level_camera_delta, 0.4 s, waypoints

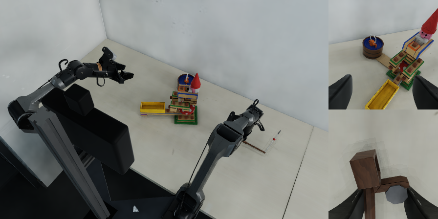R 367 1136 707, -3 99 10, 54 -7 84, 42. L -169 827 845, 73 50 46, 57 -8 -82, 64. Camera 1176, -1 79 61, 100 1 0

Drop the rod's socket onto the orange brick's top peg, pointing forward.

R502492498500501499458 L500500500500500500501
